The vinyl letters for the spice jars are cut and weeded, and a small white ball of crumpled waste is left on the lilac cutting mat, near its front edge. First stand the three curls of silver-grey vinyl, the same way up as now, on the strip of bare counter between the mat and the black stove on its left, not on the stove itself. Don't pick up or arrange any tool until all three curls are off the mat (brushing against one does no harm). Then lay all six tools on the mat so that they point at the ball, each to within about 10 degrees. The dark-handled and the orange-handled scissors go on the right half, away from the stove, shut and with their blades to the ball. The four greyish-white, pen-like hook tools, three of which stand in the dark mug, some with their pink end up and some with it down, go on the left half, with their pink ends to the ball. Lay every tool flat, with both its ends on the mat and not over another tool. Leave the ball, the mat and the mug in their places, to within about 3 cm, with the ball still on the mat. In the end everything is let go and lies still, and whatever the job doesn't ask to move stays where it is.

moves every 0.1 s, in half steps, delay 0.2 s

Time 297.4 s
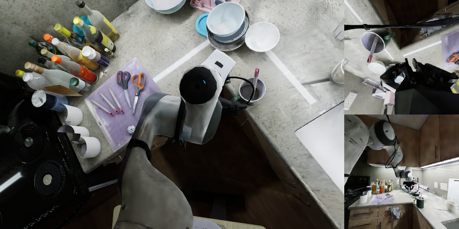C573 R492671310501595533400504493022e464563185

R576452512509508503500
R561456513508504503500
R565456515509506503500
R568458518509506505500
R574458520509506505500
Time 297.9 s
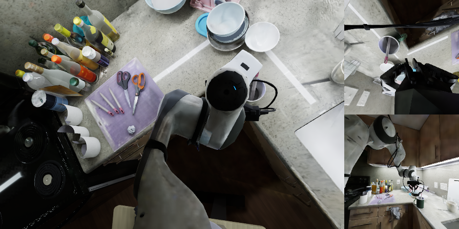C573 R506668309504593535400504501022e466563184

R563462520507504505500
R556468522507504505500
R545470523507502505500
R538472524507500505500
R534472523505500504500
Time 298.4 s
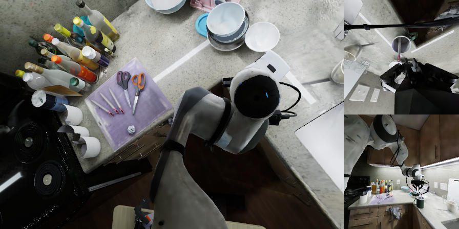C573 R519664308505592539400503508022e469563183

R530472523505500504500
R523474525
R517474523503498503500
R515476522503496503500
R513476522502496505500
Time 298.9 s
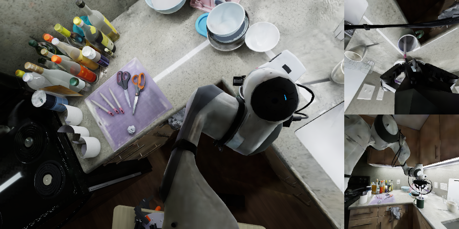C573 R525663308507591540401502511022e471564183

R515476522502496505500
R512476521502496505500
R505478521502496505500
R497478520502494505500
R495478519501494504500
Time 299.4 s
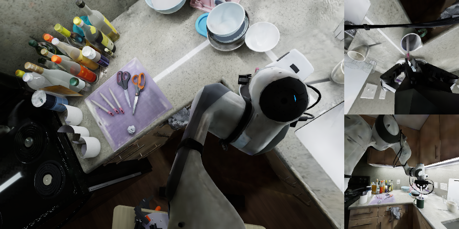C573 R529663309507591541401502513022e472565184

R493478519501494503500
R493478519501494503500
R494482517501494503500
R493488514
R494496511
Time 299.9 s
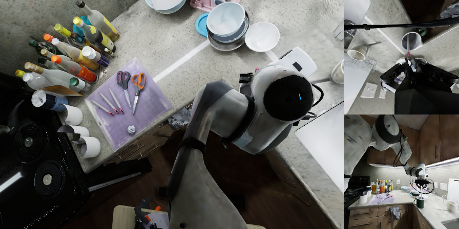C573 R529660310506591541401501511022e473565184

R495500507
R497504501
hold
hold
hold
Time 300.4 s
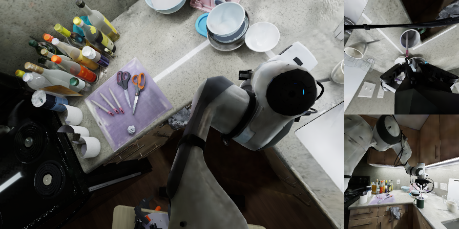C573 R528660311504591541400500510022e473566185

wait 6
R501528498502502501508
R500558500504502499508
R500580500504502499506
R500588506
R500578513
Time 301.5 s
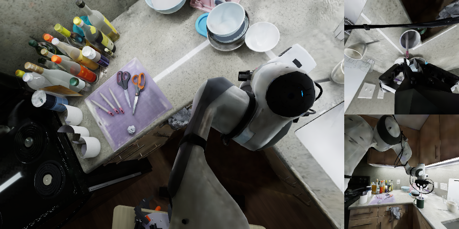C573 R528664311504591542401500511030e474567186

R498562518
R498544518
R497532520
R501524522
R503522522
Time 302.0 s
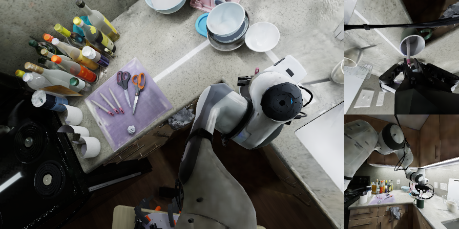C573 R528676312504591542401499511030e477571189

R505522523
R505522523
R505522523
R505520521
R506516519
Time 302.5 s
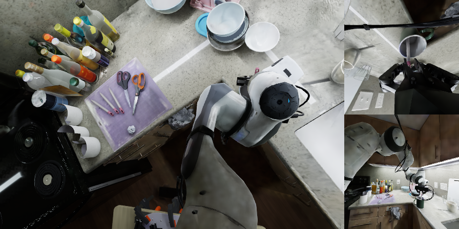C573 R527679313503590543401498511030e478573191

R507512515
R506508513
R506506513
R506504513
R507504511
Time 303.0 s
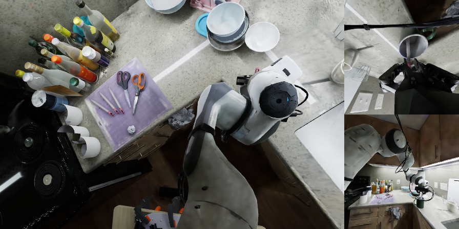C573 R527681314503590543401498511030e479574192

R505506510
R504506506
R503504503
hold
hold
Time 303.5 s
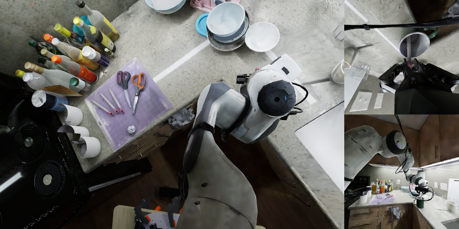C573 R528682316504590543401500510030e479575193

hold
hold
hold
hold
hold
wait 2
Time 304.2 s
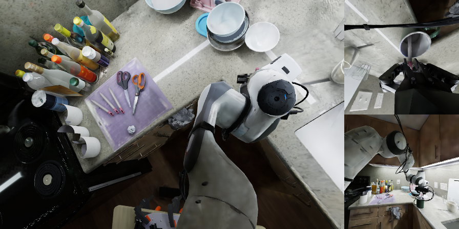C573 R528682316505590543401500511030e479575193

hold
R499498497500502500470
R499498497500502500470
R499498497500500500474
R499498497500500500483
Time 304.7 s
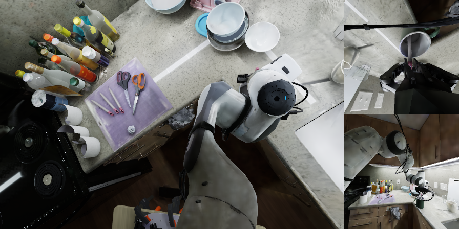C573 R528682316505590543401500511017e479575193

R499498497500500500488
R499498497500500500488
R499498497500500500488
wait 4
R501458520
R505420544
R506380555
R506358560
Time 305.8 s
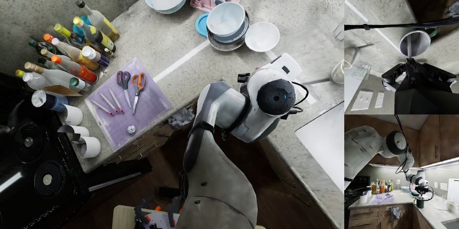C573 R529678318505590544401500512013e478574193

R507350541
R506350524
R507400509
R506448502
R504488501
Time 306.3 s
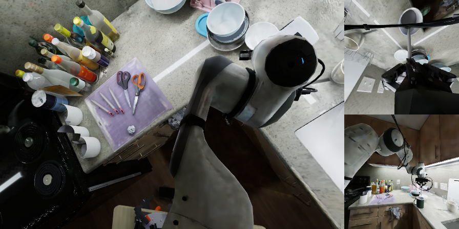C573 R529650325506589545401500511013e475571192

R504510501
R503514503
R502512505
R502510507
R503506510
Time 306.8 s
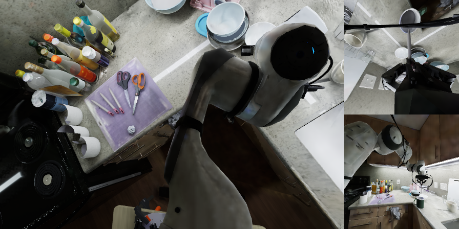C573 R529648324505590544401500512013e474570191

R504502508
R504500506
R503498503
hold
hold
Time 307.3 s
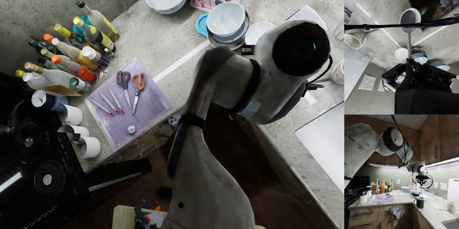C573 R529649325505590543401500511013e474571192

hold
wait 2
R470500489496510501490
R441500481490520503490
R418500473488526504490
R401496462485528505490
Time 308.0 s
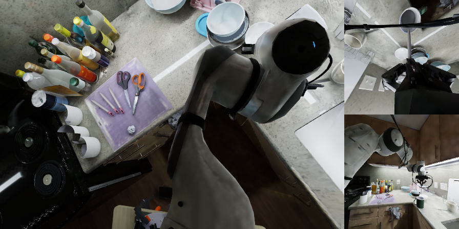C573 R528650326506591542401499515013e473571192

R399494451483532505490
R404494442483532505490
R407496439483534505490
R407500439483534505490
R409502440485532505490
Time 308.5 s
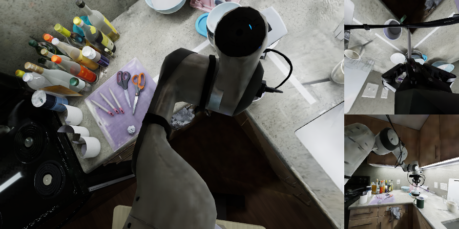C573 R510650324509594532406498533013e465568192

R408508442485532505490
R406512441485532507490
R408514442485532507490
R408518443487532508490
R409522446487532508490
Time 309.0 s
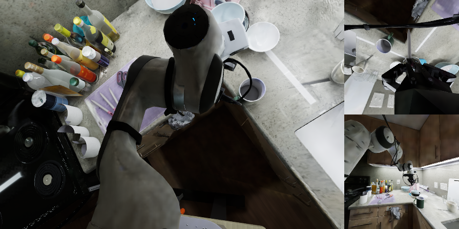C573 R492651318511597520414499552013e458565190

R409524446488532509490
R409528446488532509490
R409530446488532510490
R409532446488532510490
R433522455490522509490
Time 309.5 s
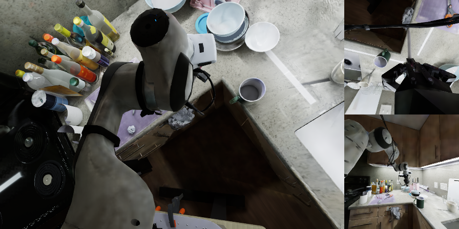C573 R476656313508599511427499568013e454564190

R431524454492522510490
R423526453493524513490
R409530450492530516490
R423524455493522514490
R418522456493524514490
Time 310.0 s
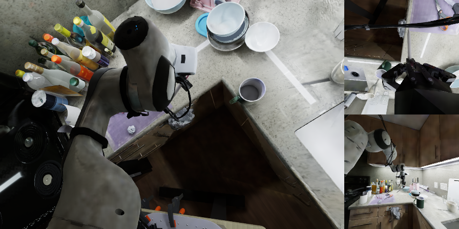C573 R464661309506600504439500579013e451564190

R414524454494526517490
R405528451493530519490
R423522455494522517490
R421524455495522515490
R416524455496526518490
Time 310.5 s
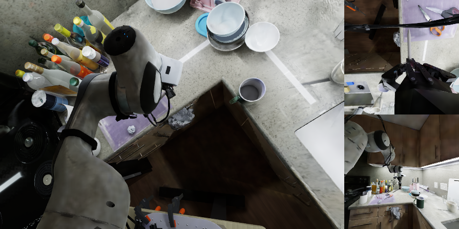C573 R450667305500600499451500587013e449564190

R404528453495530519490
R423522460498524516490
R422522462498524516490
R421524461500526517490
R409528457500530519490
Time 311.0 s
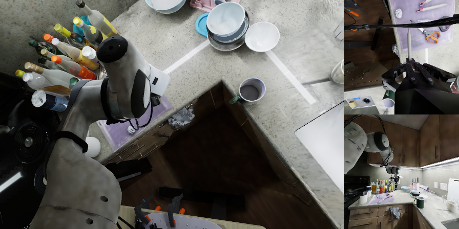C573 R437672300492600496464501593013e446564190

R427520461501524515490
R425522460501526515490
R421522459501528515490
R412524456500532517490
R431518460501524515490
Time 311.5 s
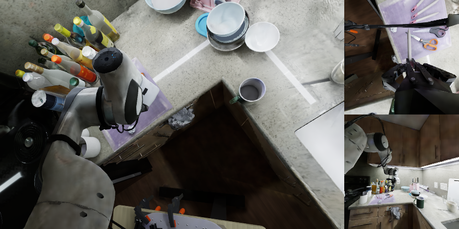C573 R423677297484599496479500598013e444563190

R428518459501526515490
R426520458503528516490
R416524455502532518490
R436518460503526514490
R435518457503528514490
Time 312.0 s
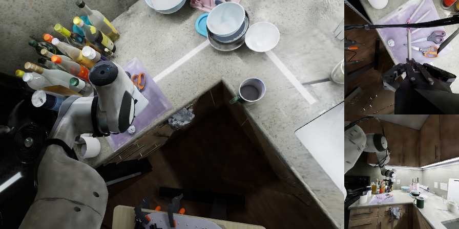C573 R409682294476597498494500600013e442563190

R432520459503530516490
R423522455503534516490
R440516459502526511490
R438518459504526512490
R436520460503530514490
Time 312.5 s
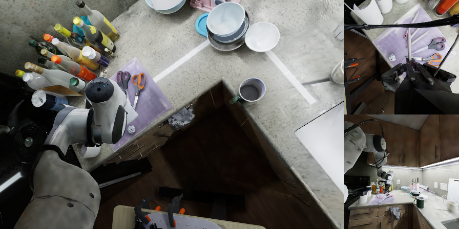C573 R395687290468595503509500600013e439563189

R428526459505534517490
R448522462504528512490
R447532464502526511490
R448540467502528511490
R448546468502530511490
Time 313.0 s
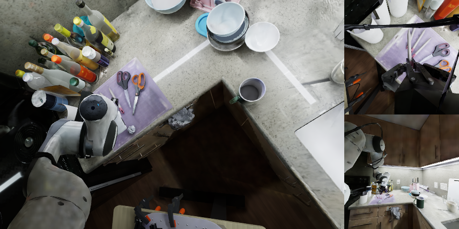C573 R382690286462592510523499597013e436564190

R461558473501524509490
R478562477502518505490
R495558485501514503490
R506546489502510501490
R510538491502506501490
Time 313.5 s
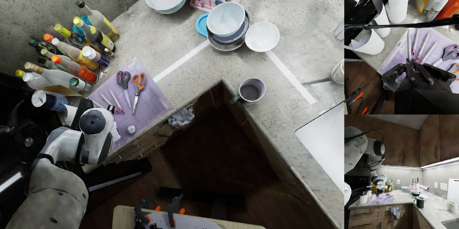C573 R372699282458590514534501594013e434566193

R509528493504506501490
R508524494
R508524496
R510524495e497508509
R510524497e497508509
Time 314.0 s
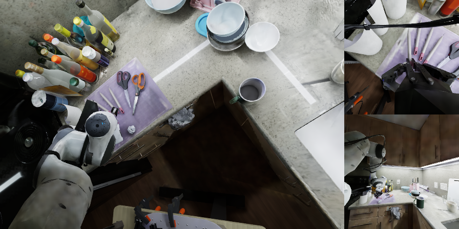C573 R372704282459590515536501593013e434569196

R509522499
R509518499
R511512500
R511508500
R511506500
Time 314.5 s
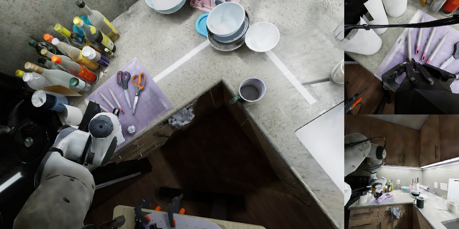C573 R372707281458589515536502593013e433571198

R511504500
R511504500
R510504497
R508504494
R506504494
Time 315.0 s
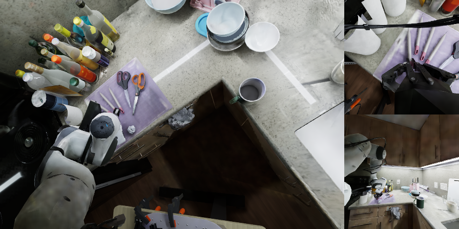C573 R373708282458589516537500593013e433571198

R505502493
R505500493
R502498494
R501496496
R501496498
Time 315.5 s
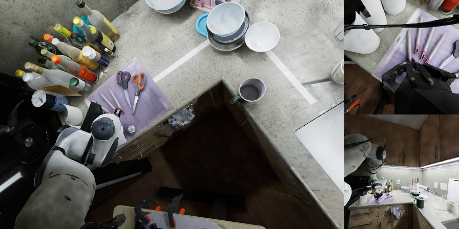C573 R374709282458589517537500593013e433571198

R501496498
R501496498
R501496498
R501496498
R501496498
R501496498
R501496498
R501496498
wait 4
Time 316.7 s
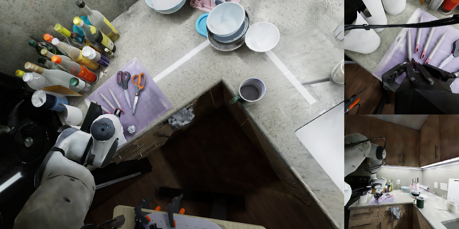C573 R374708281458589517537499593013e433571198

hold
R498500499497500501514
R498500499499500502511
R498498499499500502511
hold
R519460494
